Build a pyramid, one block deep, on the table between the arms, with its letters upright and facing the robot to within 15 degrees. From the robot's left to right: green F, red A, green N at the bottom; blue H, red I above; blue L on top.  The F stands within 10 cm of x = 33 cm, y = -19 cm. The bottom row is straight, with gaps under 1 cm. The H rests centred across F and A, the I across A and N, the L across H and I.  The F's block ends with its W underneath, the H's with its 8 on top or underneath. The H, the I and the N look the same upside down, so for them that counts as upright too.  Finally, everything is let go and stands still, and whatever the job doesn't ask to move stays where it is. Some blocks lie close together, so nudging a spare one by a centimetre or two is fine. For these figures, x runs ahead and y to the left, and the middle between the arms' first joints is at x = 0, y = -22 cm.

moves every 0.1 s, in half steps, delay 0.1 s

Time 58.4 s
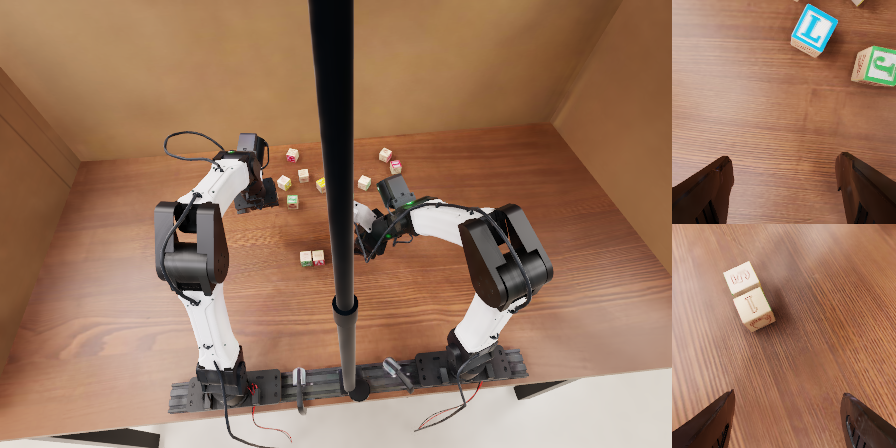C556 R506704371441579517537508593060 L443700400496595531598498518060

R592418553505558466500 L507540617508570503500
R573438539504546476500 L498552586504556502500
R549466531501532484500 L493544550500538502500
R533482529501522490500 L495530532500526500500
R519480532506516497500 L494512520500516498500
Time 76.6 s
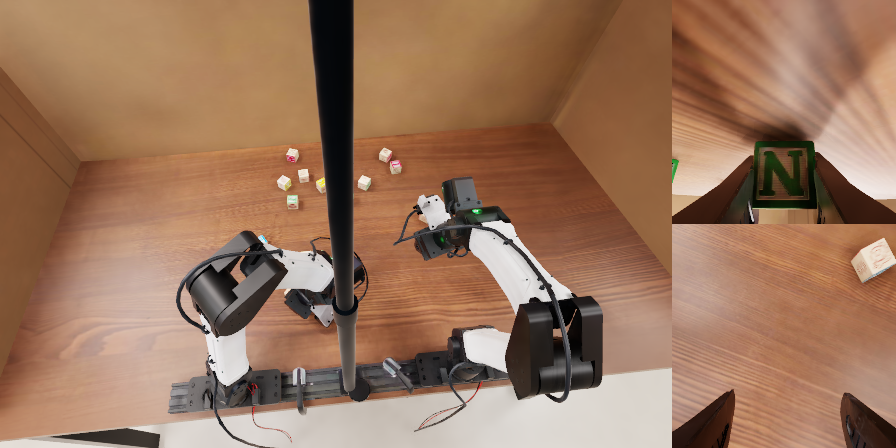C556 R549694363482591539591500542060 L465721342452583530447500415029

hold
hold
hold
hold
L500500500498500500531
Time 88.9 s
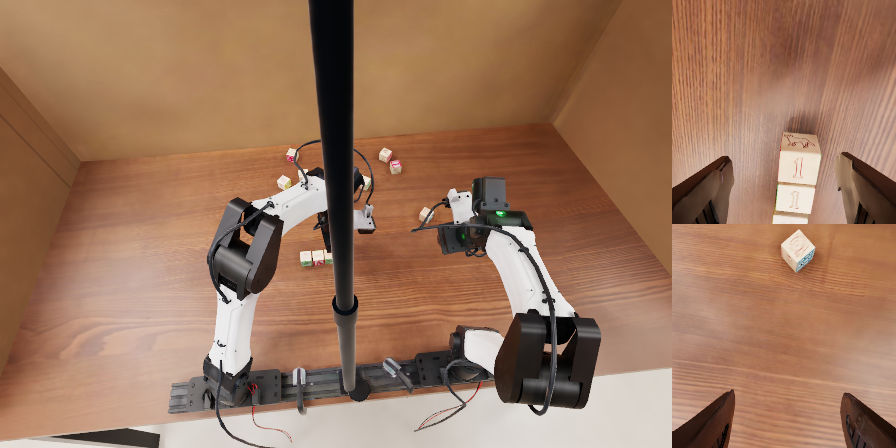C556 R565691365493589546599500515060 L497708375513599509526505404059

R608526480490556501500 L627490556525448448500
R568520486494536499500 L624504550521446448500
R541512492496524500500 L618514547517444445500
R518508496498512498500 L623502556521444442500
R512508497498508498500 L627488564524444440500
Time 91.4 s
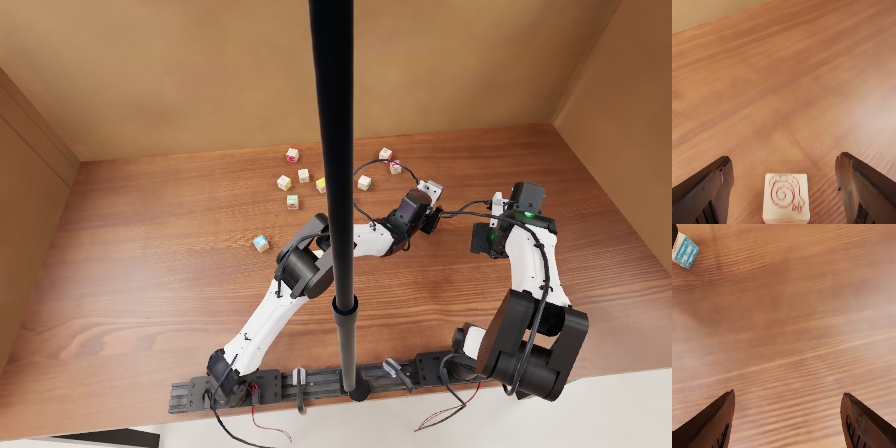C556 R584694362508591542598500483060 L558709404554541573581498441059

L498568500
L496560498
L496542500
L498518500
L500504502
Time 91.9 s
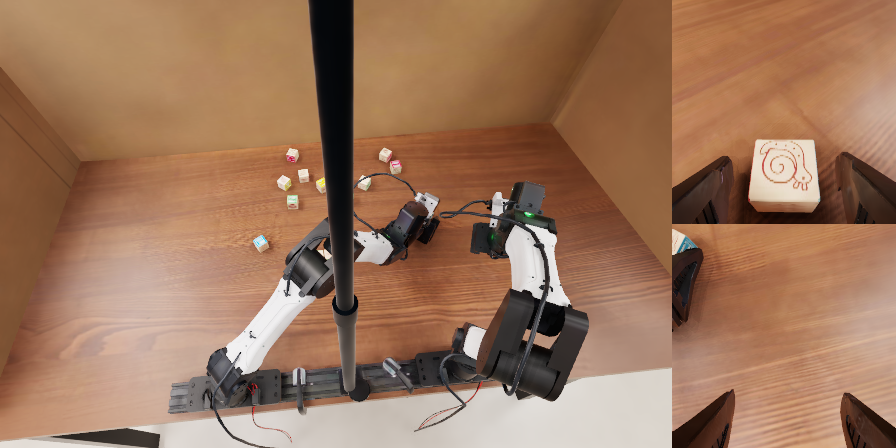C556 R584694362508591541598500483060 L558720404554543573581498441059

hold
hold
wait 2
L498500502500500500460
L498500502500500500460
L500498500500500500477
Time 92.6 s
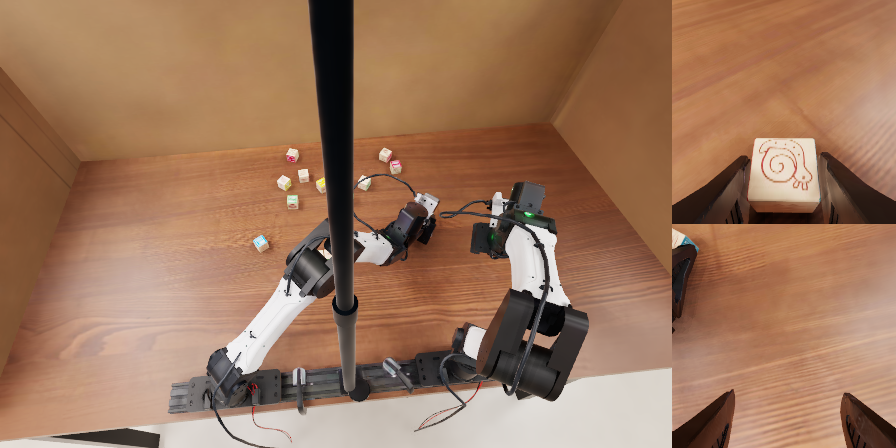C556 R584694362508591541598500483060 L558721404554542573581498441039

L498500500500500500487
L498500500500500500487
L498500500500500500487
L492478497502502504490
L486456495503502508490
L454436496500500524490
L424418495499498536490
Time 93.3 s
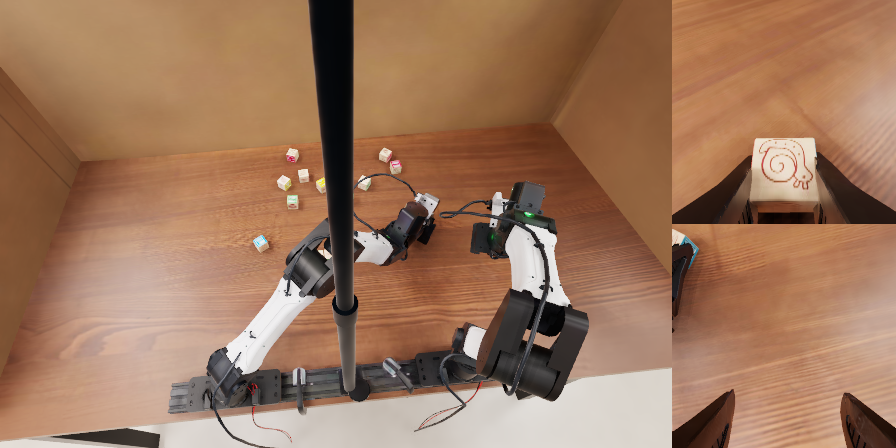C556 R584694362508591541598500483060 L558721404554543573581499441030

L392414476495502554490
L366420468492506568490
L355416461489512573490
L359410463487518573490
L357422457481524575490
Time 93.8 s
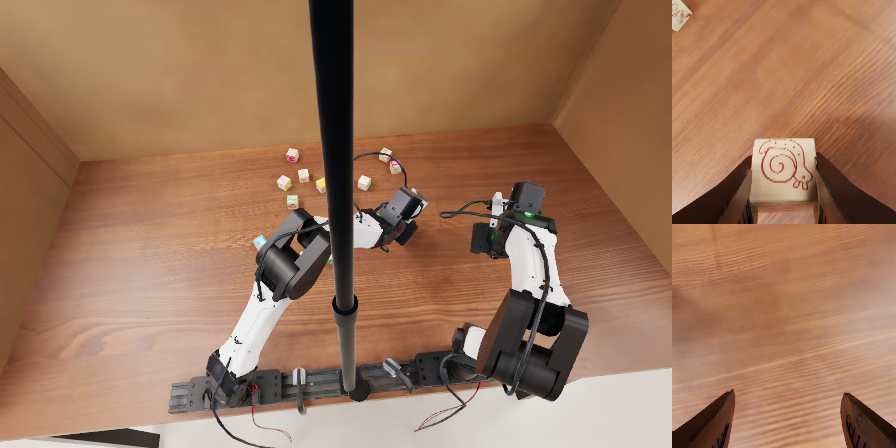C556 R584694362508591541598500483060 L535714393529575559572523435030

L355430457477528572490
L359428461472534566490
L361424463468536563490
L361440463458540558490
L361462459451540558490
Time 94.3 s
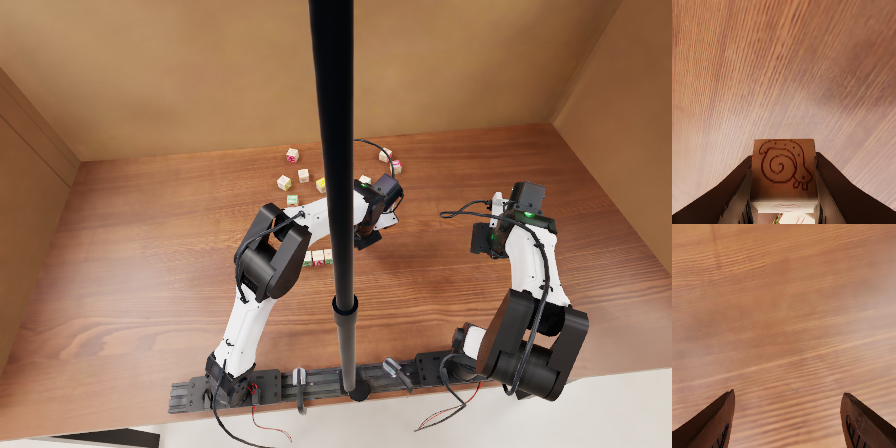C556 R584694362508591541598500483060 L503709378489596527542529414030

L375472456449540550490
L390480456448540543490
L413502462455530532490
L428516471466520523490
L455530490481512512490
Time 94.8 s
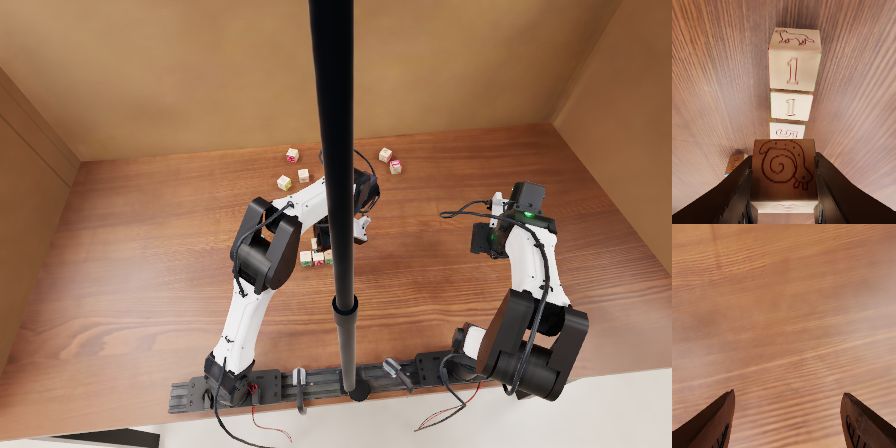C556 R584694362508591541598500483060 L481705368463593499518506402030

L470538493489508509490
L479534490489506507490
L479528488491504507490
L479516486491504505490
L479510486493502505490
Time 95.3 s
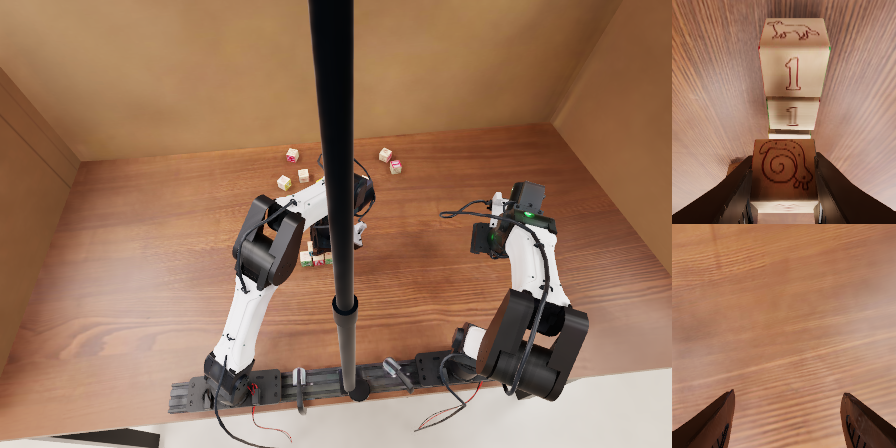C556 R584694362508591541598500483060 L479710369460592496515503401030

L481506488493502505490
L481506488493502505490
L481506488493502505490
L481506488493502505490
L485502493496502504490
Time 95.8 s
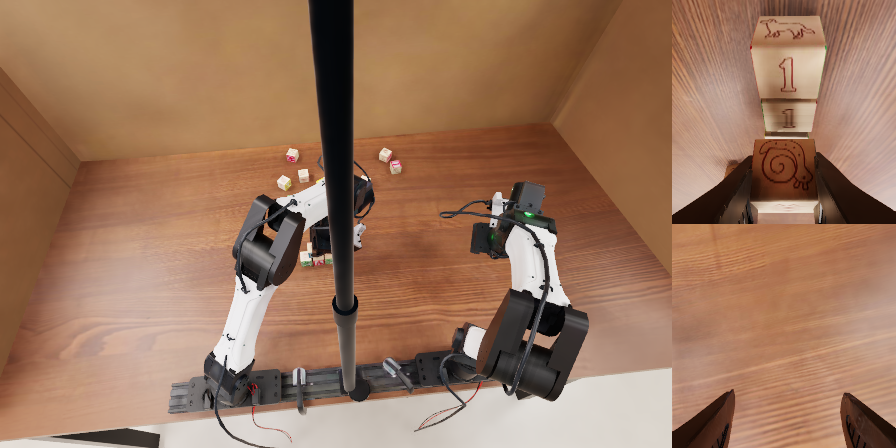C556 R584694362508591541598500483060 L478711368459591495515502401030

L488500495
L494498497
L498496498
L500494500
L500496500
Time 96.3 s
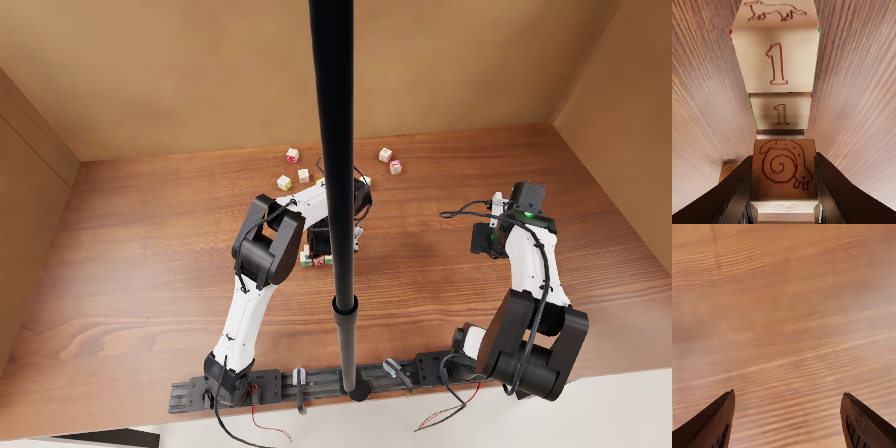C556 R584694362508591541598500483060 L476712367458590494514500401030

L502494502
L502494502
L502494502
L502494502
L502494502
L502494502
L502494502
L502494502
L502494502
L502496502
L502496502
L502496502
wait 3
L502502502
L500504502
L500510502
L500514500
L498516498
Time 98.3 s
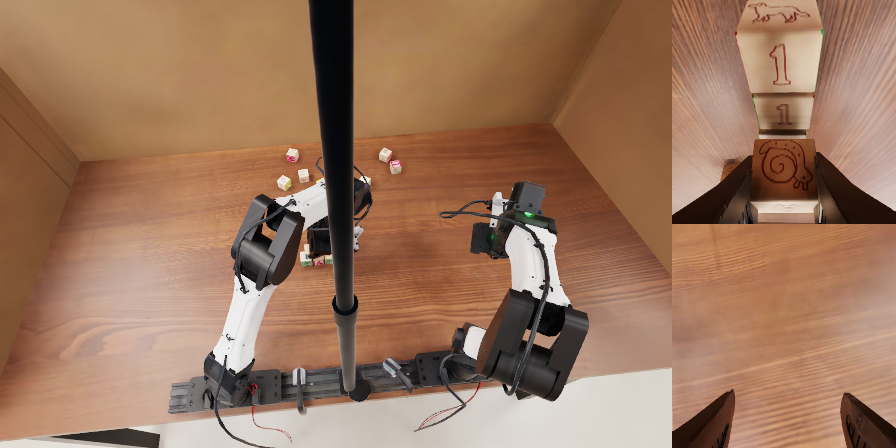C556 R584694362508591541598500483060 L477712368458591495514501401030

L497518494
L495516491
L495516491496500504490
L495516491496500504490
L495516491496500504490
L495514491496500504490
L495514491496500504490
L495514493
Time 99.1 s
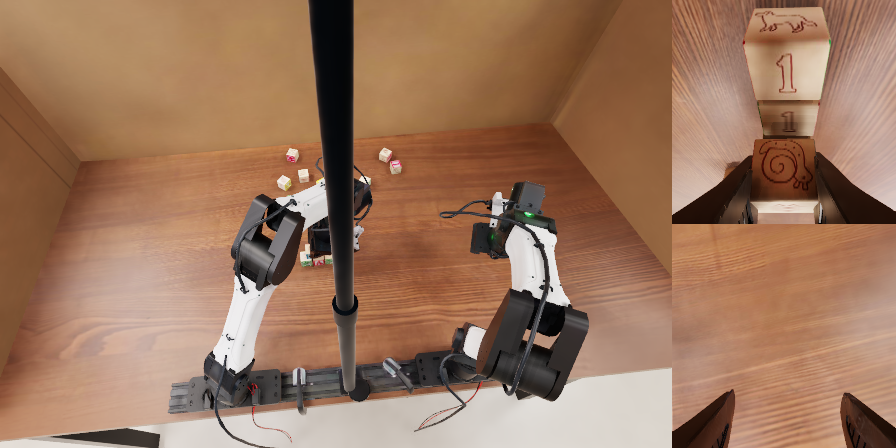C556 R584694362508591541598500483060 L477712368459591496514502401030

L496512496
L498510496
L498510498
L498510498
L498510498
L498510498
L498508498
L500504498
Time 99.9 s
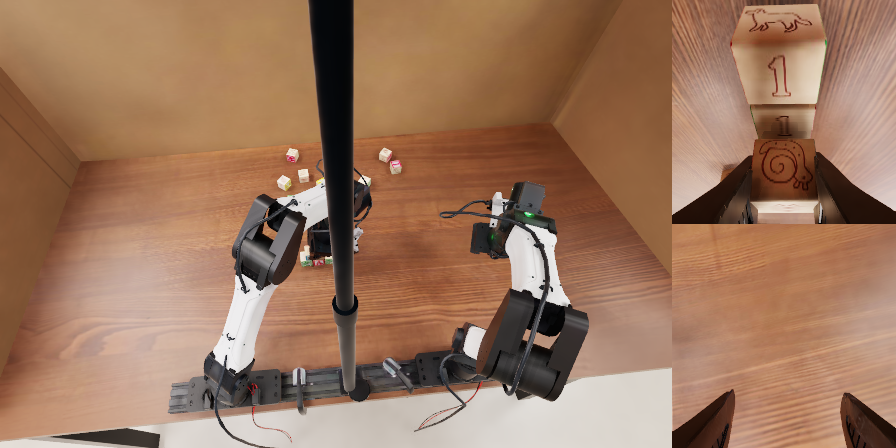C556 R584694362508591541598500483060 L476713367458591495514501401030

hold
hold
hold
L500500500500500500530
L500500500500500500530
L500500500500500500519
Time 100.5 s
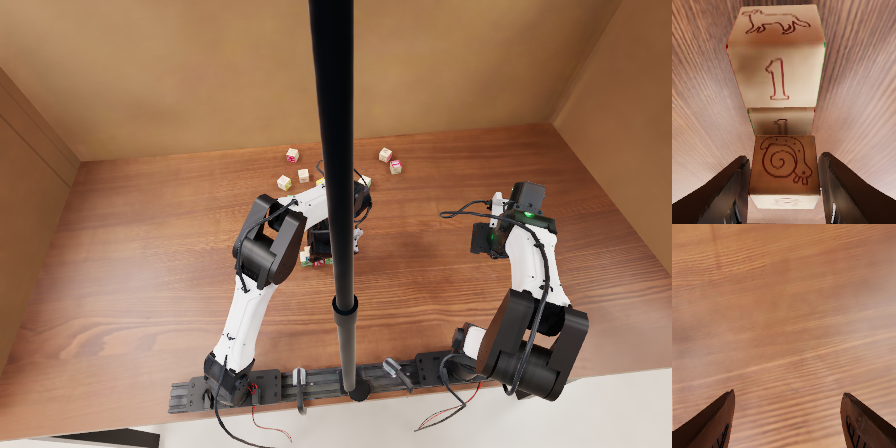C556 R584694362508591541598500483060 L476714367458590494514500401049

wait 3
R495502508 L510468501503494492500
R491504515502500498500 L522438504507490485500
R473506550511498495500 L519420494511478471500
R455510576515494493500 L517408488518468457500
R437518601518490496500 L495406471528452440500
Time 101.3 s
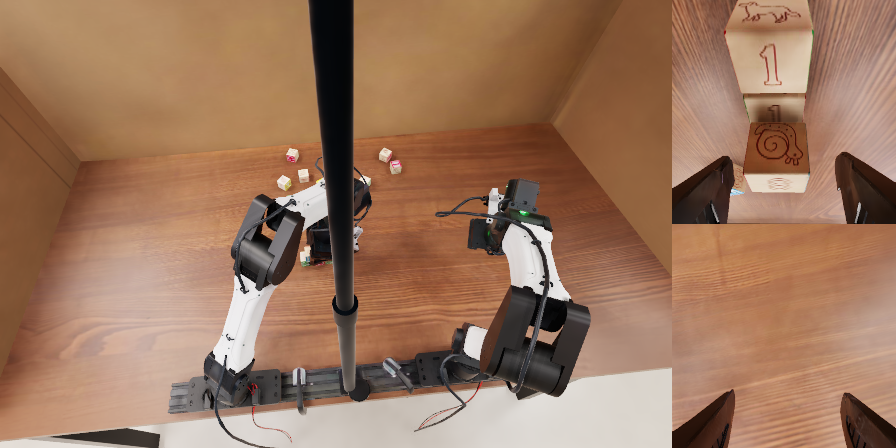C556 R582694368509588547599498485060 L476710366461592493518500402059

R427522614520488498500 L473418461532442431500
R423524621520488500500 L459430448533434423500
R420522625520486500500 L457436444533432421500
R421510635526486500500 L455442442533434423500
R420496645530486501500 L453444445535438427500
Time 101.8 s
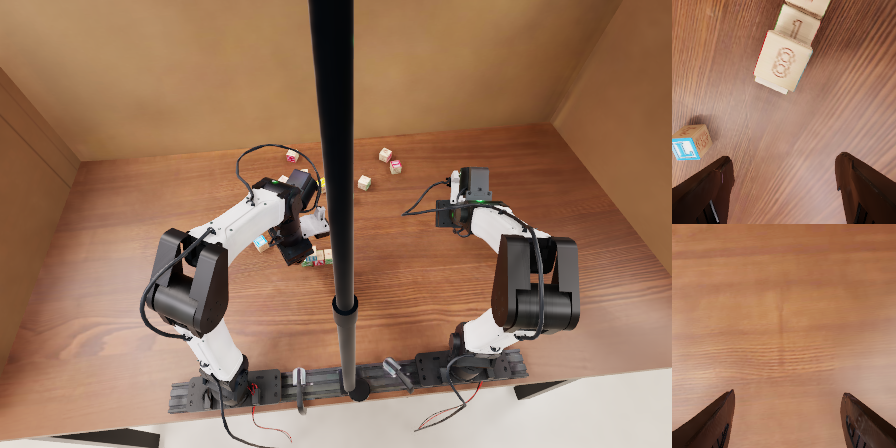C556 R567702393504580560600497498060 L465698359502599512556509418059

R414494645530484505500 L454454454531450443500
R410498644530482507500 L459464464528460456500
R416500645530482507500 L480474480519476470500
R422502646529484509500 L493480487510486479500
R431502642529486509500 L507492495503494486500
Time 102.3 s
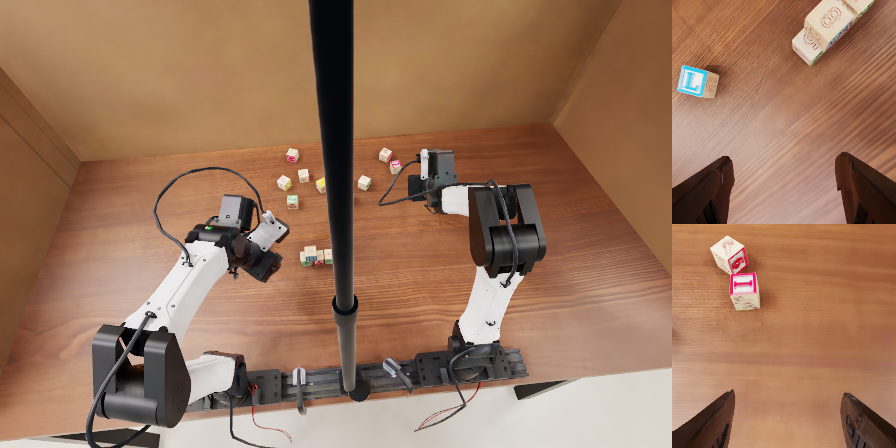C556 R552705423496566575600498508060 L453693351520592534581504441059

R431502640528486507500 L510502497499498490500
R435502617524486506500 L510500499499500490500
R437504599522486506500 L510496499499500492500
R450498564516488505500 L510494499501500492500
R460494541510490505500 L510492501503500492500
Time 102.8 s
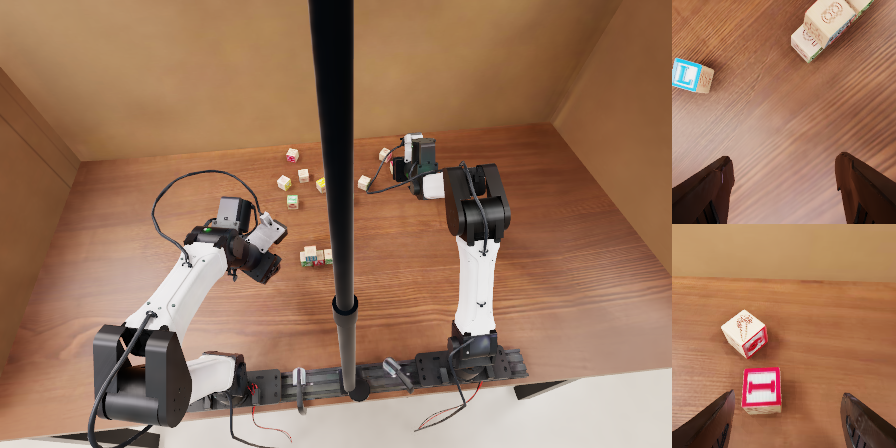C556 R544710446490553584599499513060 L453695351522592533582502442059

R470486523508492503500 L510490501503500492500
R472480522508492503500 L510490501503500492500
R472482518506492503500 L508492501503500494500
R472484516506494503500 L506492501
R475486514506494503500 L504492500
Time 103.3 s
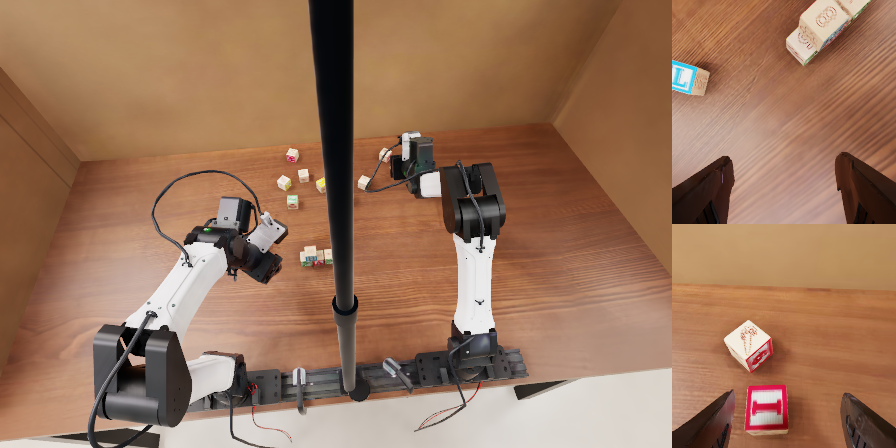C556 R542711449488552585599500514060 L454694351524591533582499442059

R475488514504494502500 L502494500
R479490510504494502500 L500494502
R487492507
R494498501
hold
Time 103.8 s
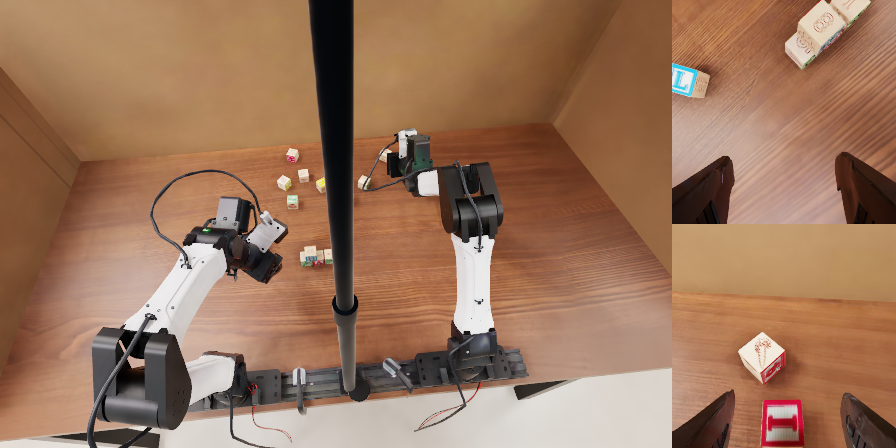C556 R539709450486550585599500516060 L455694351525591534582499443059

hold
hold
R498522498
R496544496498498500500
R497568492
R499580488494498497500
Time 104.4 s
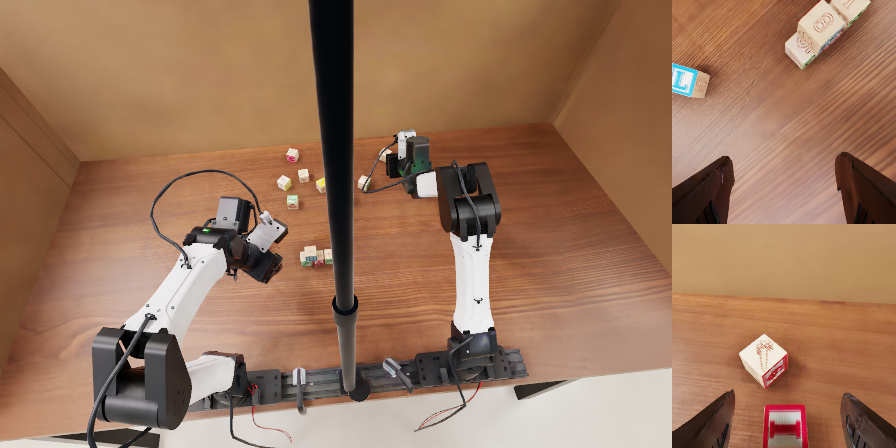C556 R539712451485548586599501517060 L455694351525591534582499443059

R501566488494498497500
R501556486494498497500
R501530490
R500512496498500500500
R502504496
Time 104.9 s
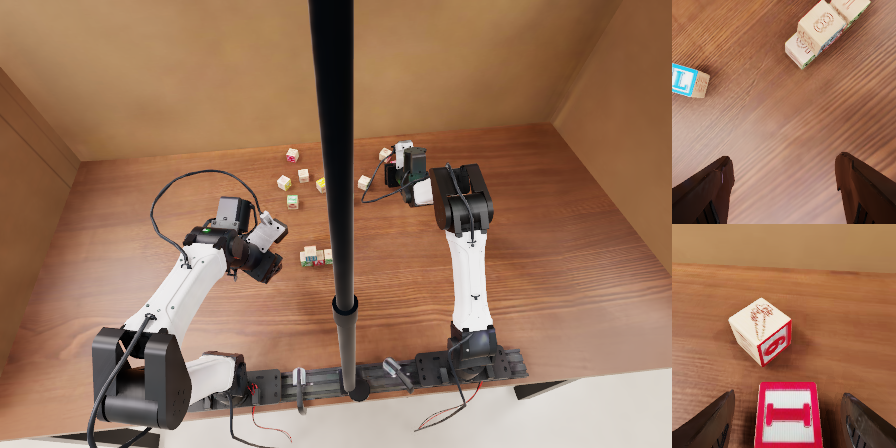C556 R538721451484549585598500518060 L455694351525591534582499443059

R500504496
R500504496
R502504496
R502504496
R500504496
R502504496
R502504496
R500504496
R502504496
R502504496
R500504496
R500504496
R500504496
R502504496
R500504496
R500504496
R502502496
R500500498
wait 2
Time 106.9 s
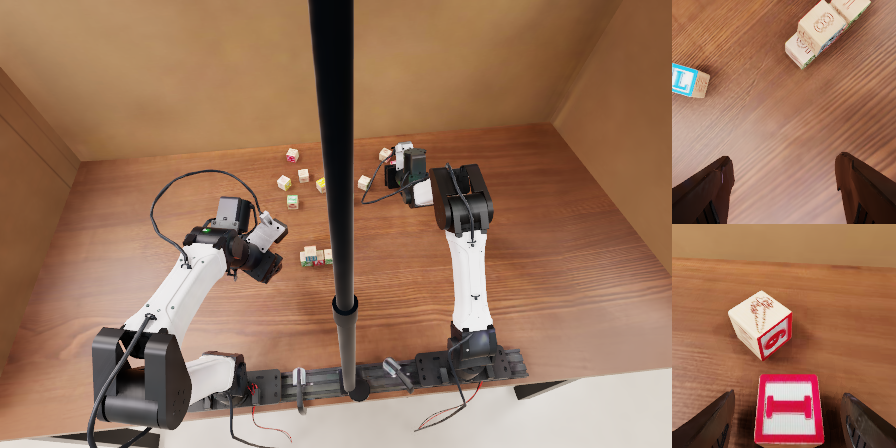C556 R538722450484550585598500518060 L455694351525591534582499443059

hold
R500498502502500500460
R502498502502500500460
R500498500500500500478
R500498500500500500488
R500498500500500500488
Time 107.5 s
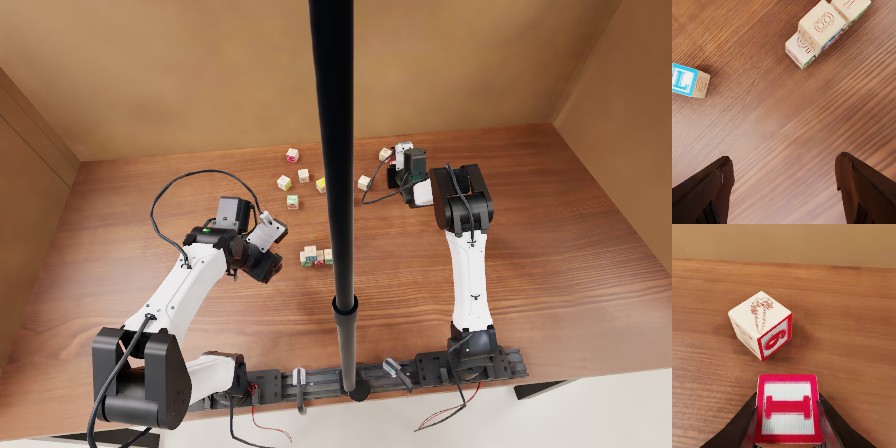C556 R538722450484550585598500518028 L454694351524591534582499443059

R502498500500500500489
R498466502502498496490
R496434502505494494490
R500416480497488484490
R501402462494482475490
R511410427482472458490
R517430397471466445490
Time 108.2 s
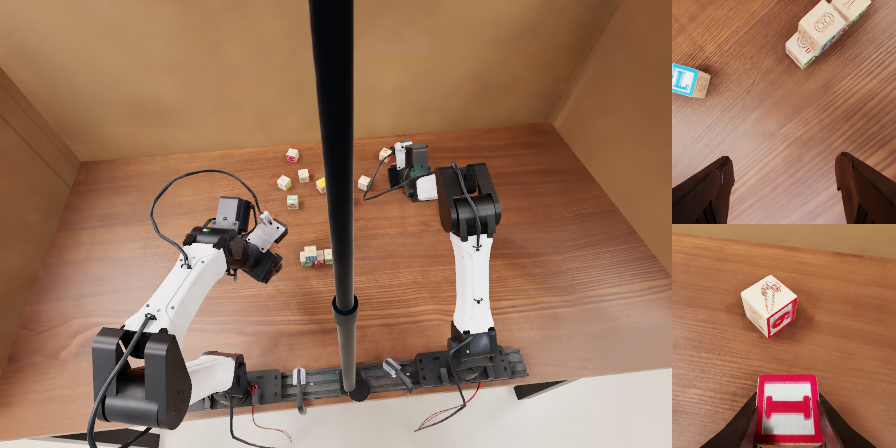C556 R539719445485559579597496522028 L454694351524591534582499443059

R520450373462458436490
R520462367458454432490
R518458373460452432490
R519454381462450432490
R519456381460450434490
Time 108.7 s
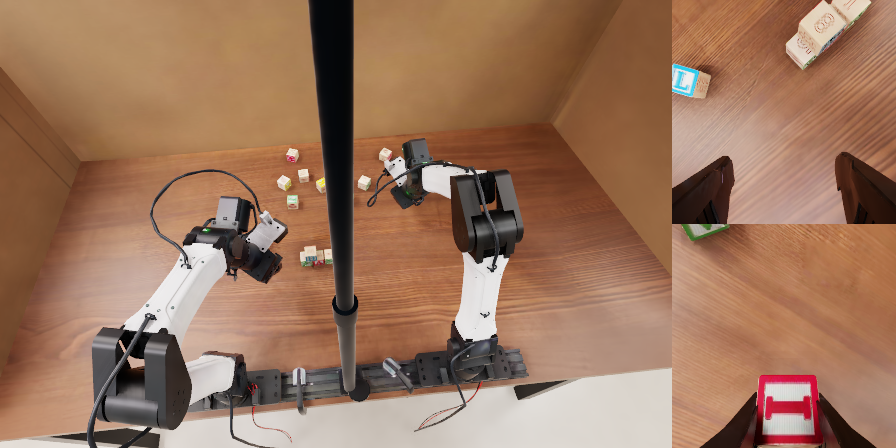C556 R542714411497591542579477557028 L454694351524591534582499443059

R519460383460450436490
R517476379454450437490
R516494373448450437490
R507496380451452445490
R502500388454456454490
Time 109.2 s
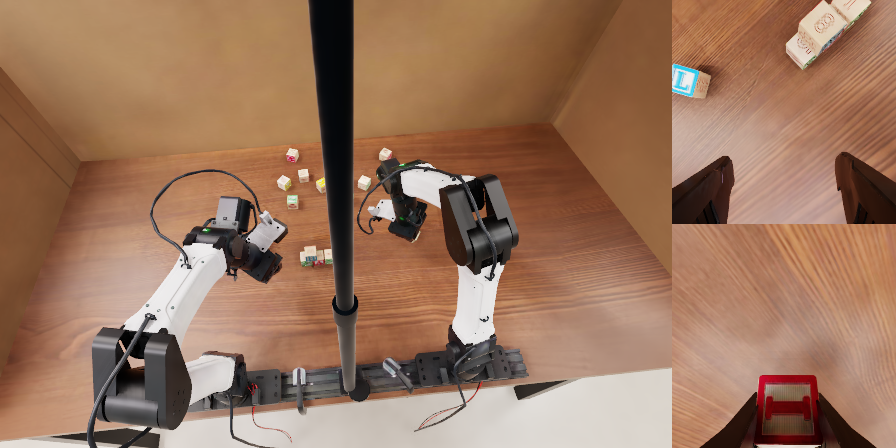C556 R544713378528596503544485589028 L454694351524591534582499443059

R506518410463466462490
R509534428471474471490
R511542463484484480490
R510546483491492487490
R508534497497496492490
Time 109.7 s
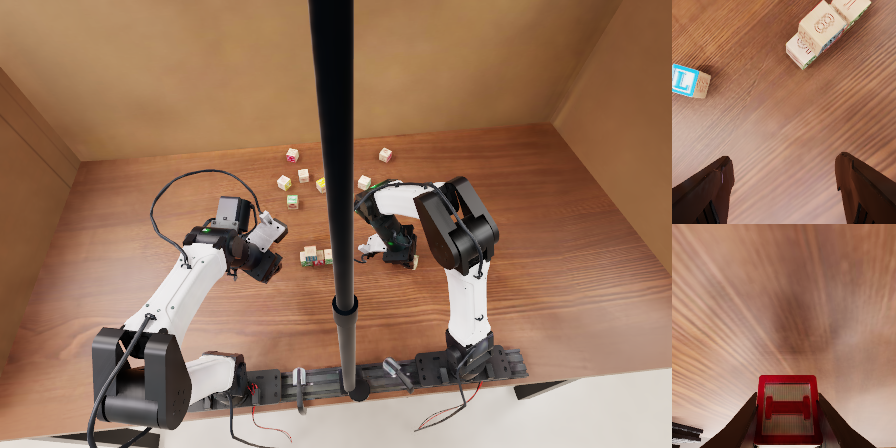C556 R543718361546588490524499597028 L454694351524591534582499443059

R508522499497496494490
R508510499497496494490
R506506501
R508506499
R506504501
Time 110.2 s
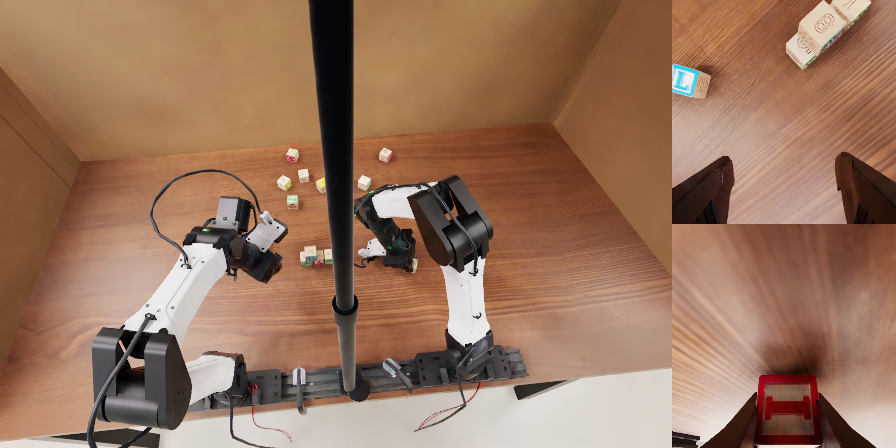C556 R544721361547588489524499597028 L454694351524591534582499443059

R506504501
R506504501
R506502501
hold
hold
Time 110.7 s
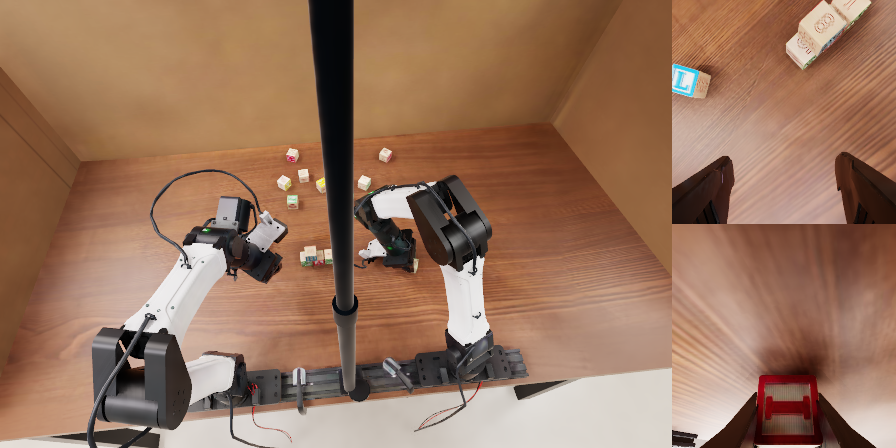C556 R544722361549587489522499597028 L454694351524591534582499443059

hold
hold
R500502498500502500532
R500502498500502500532
R500500498500502500519
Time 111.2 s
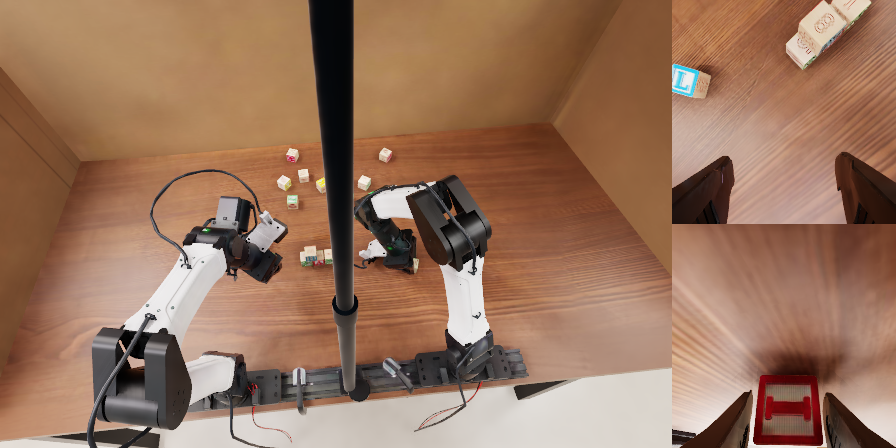C556 R544722361549587490522499598040 L454694351524591534582499443059

hold
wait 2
R493472507505510507500
R489446513511518513500
R481428514514534517500
R470414521520548520500
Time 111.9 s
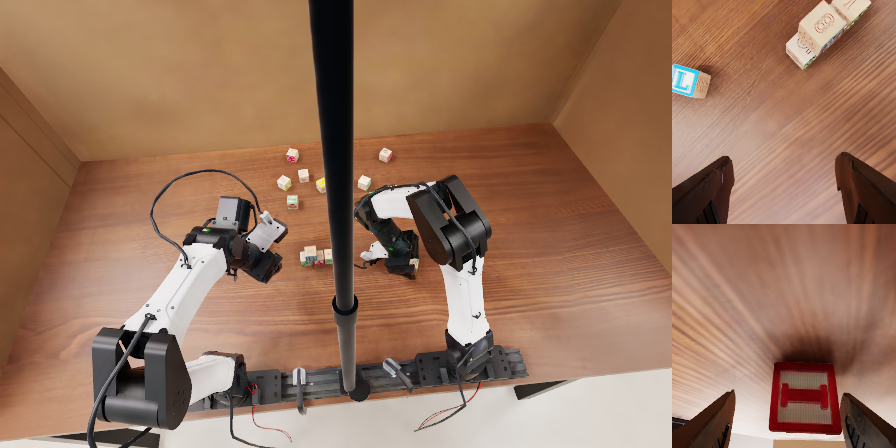C556 R546721359551585486523502597059 L454694351524591534582499443059

R474440520516572518500
R479474514511592513500
R483490512507606511510
R481500510505614509510
R479498512507618509505
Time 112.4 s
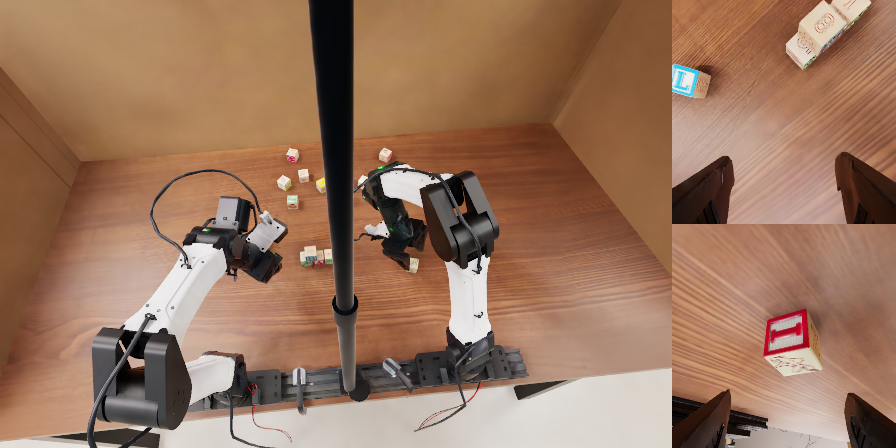C556 R543711360536588469565500576066 L454694351524591534582499443059

R476492516507620507500
R481486514509618509500
R485482513511616509500
R487484513512602505500
R489484509512588503500
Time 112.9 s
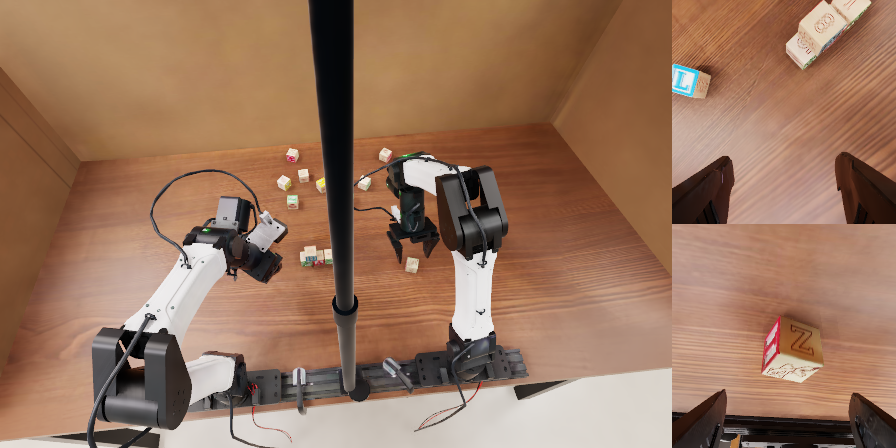C556 R543712361508589456599499516069 L454694351524591534582499443059

R491510507508566503500
R498538504502550502500
R500546500500532502500
R500546498498522502500
R498532496496514504500
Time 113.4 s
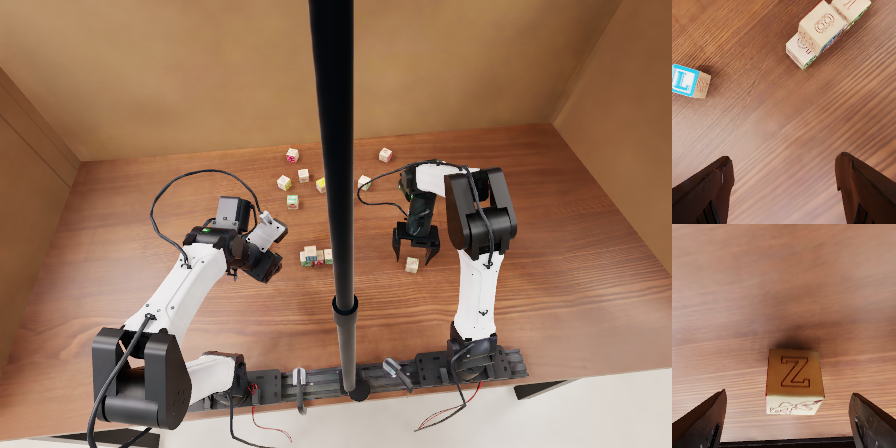C556 R542718362495591459599498484069 L454694351524591534582499443059

R500520498496510504500
R500508502500510504500
R500504504500508504500
R500502502500508504500
R500500504500508504500
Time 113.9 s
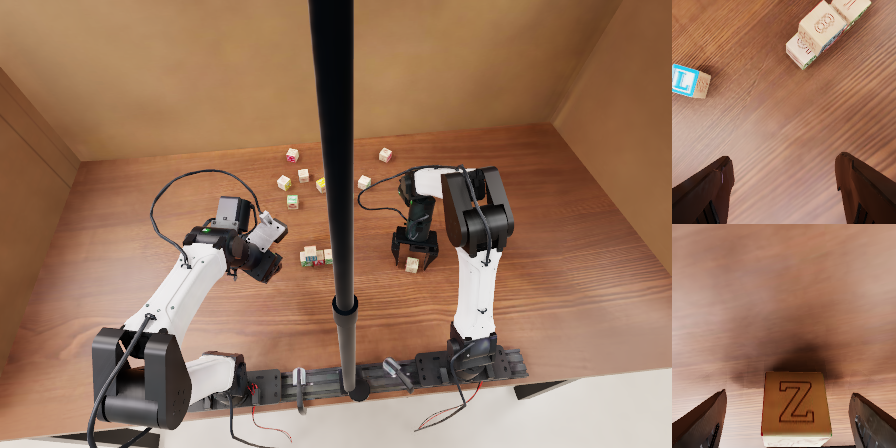C556 R542721361494591458598498482069 L454694351524591534582499443059

R502500504500508504500
R502502504500508504500
R500502504500506502500
hold
hold
hold
